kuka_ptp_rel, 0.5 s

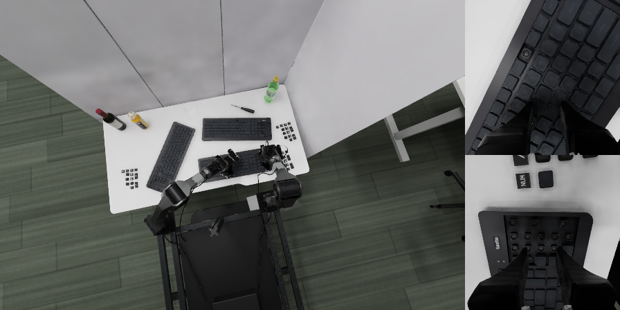R joints -2 92 -40 -2 45 89, 229 -320 49, 0 -1 -100, -100 -1 0, 30. L joints -62 128 -93 3 49 -1, 241 -104 26, 8 -13 -99, -86 -50 0, 31. Camera 49 -102 1230, 20 -4 -98, -19 -98 0

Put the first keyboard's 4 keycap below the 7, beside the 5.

R: PTP_REL {A1 3.83, A2 2.09, A3 -1.43, A4 0.57, A5 0.97, A6 4.41}
R: GRIP(31.3)
L: GRIP(31.0)
